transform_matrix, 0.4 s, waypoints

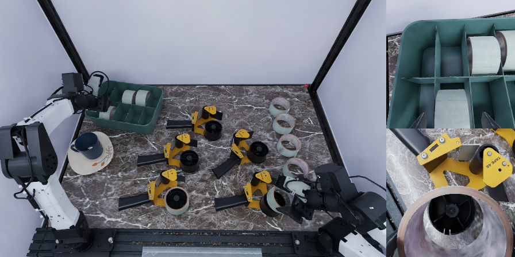R 122 -264 115, 30 55 -78, 88 -48 0, 87. L 517 418 135, 66 -13 -74, -20 -98 0, 57. Camera -121 12 860, 57 3 -82, 2 -100 -2
right matrix: 0.376 0.876 0.303 0.122 0.680 -0.483 0.552 -0.264 0.629 -0.002 -0.777 0.115; gripper: 0.087
left matrix: 0.720 -0.201 0.664 0.517 -0.150 -0.979 -0.135 0.418 0.678 -0.002 -0.736 0.135; gripper: 0.057

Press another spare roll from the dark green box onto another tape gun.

right matrix: 0.393 0.879 0.269 0.121 0.684 -0.475 0.554 -0.261 0.615 -0.033 -0.788 0.105; gripper: 0.068
left matrix: 0.744 -0.198 0.638 0.514 -0.147 -0.980 -0.133 0.421 0.652 0.005 -0.758 0.122; gripper: 0.056
